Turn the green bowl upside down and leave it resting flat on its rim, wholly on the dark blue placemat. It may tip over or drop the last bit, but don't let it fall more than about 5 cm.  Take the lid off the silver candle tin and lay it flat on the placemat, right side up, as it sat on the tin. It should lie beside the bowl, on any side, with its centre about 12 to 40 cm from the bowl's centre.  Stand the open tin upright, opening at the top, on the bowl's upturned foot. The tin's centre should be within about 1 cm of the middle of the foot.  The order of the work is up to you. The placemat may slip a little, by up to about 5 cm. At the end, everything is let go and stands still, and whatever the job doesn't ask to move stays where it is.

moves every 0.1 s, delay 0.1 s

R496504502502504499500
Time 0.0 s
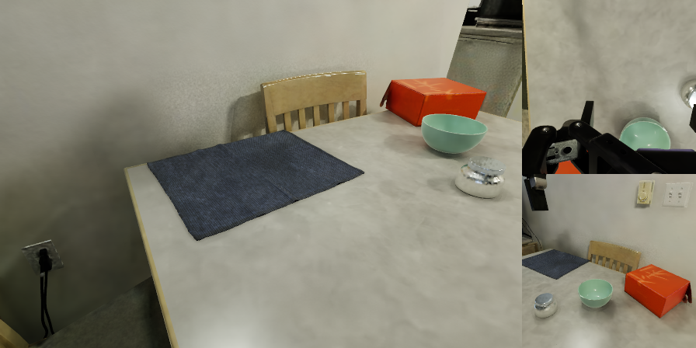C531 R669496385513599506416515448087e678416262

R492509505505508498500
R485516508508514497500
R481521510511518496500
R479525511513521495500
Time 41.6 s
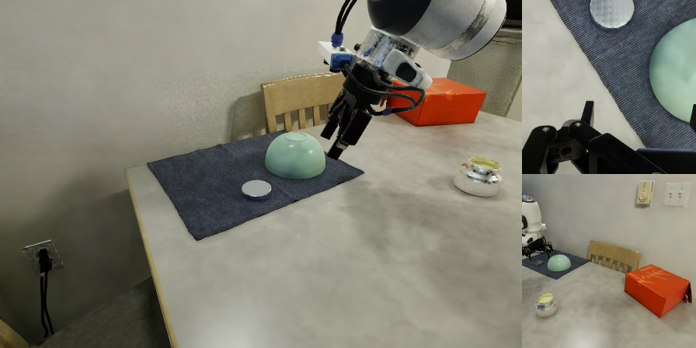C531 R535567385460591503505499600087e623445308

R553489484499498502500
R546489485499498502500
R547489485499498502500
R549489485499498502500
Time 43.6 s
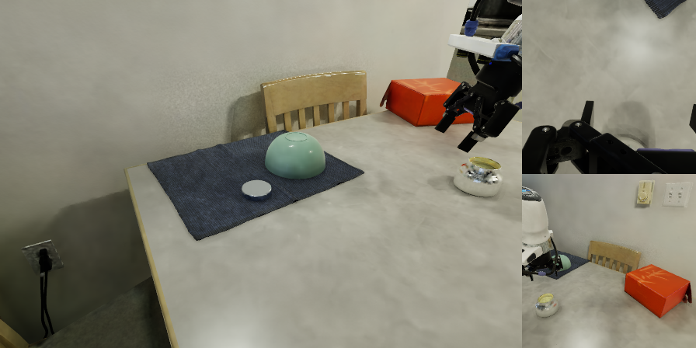C531 R598565387460592503505499600087e648427304

R538497483499497503500
R534497483499497503500
R526496483499498503500
R521495484499498503500
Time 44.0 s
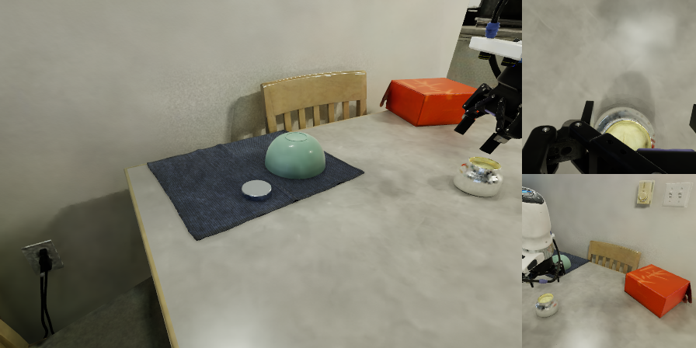C531 R609566388461592503505499600087e651426304

R517494484499498504500
R515494484499498504500
R514495484499498504500
R513495484500498503500
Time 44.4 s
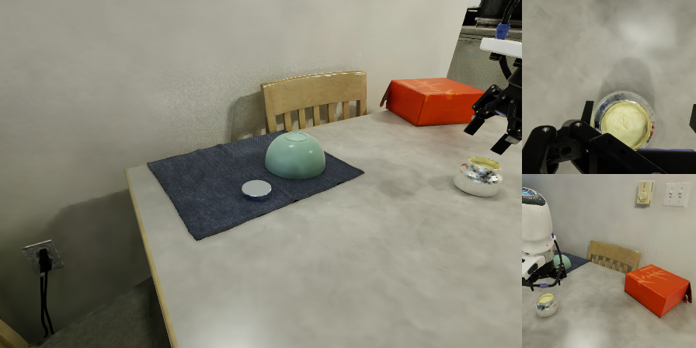C531 R612567388460592502505500600087e653426304

R512495484500498503500
R511494484500498503500
R510494484500498503500
R508494484499498504500
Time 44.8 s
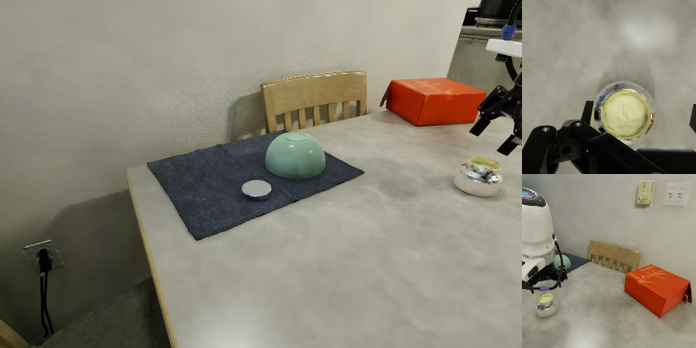C531 R615567388461592502505499600087e653426304

R506494484499498504500
R504493485499498504500
R502493485500498503500
R501493485500498503500
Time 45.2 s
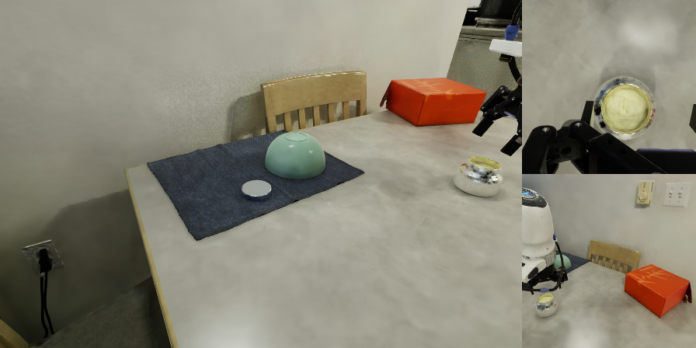C531 R616567387460592502505500600087e654425304

R501493485500498503500
R501494486500499503500
R501495490
R501497494
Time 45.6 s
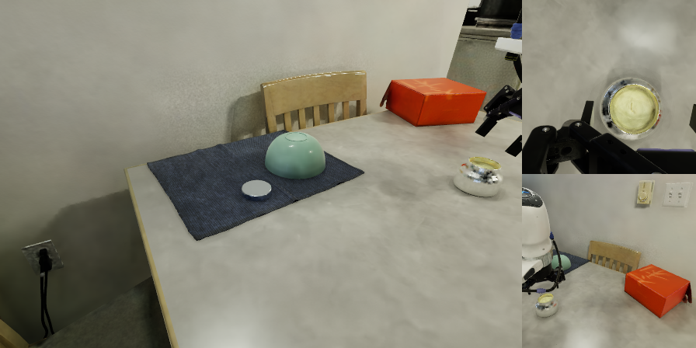C531 R616566384458591501503500600087e655424302

R501499498
hold
R499502502
R499502502
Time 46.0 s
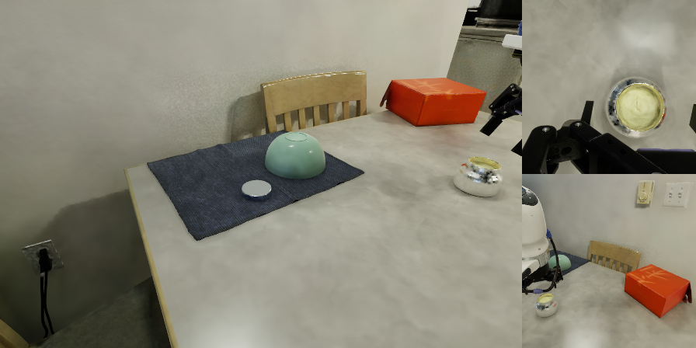C531 R617565383458591502503500600087e656424301

R498502502
R499502502
R499502502
R500502503
R500502503
R500502503
R500502502
R499502502
R499502502
R499502502
R500502502
hold
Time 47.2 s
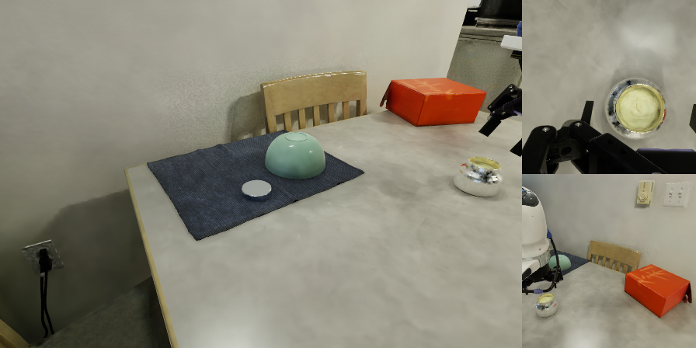C531 R616565383458591501503500600087e656424302

hold
hold
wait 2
R500509502
R499517503
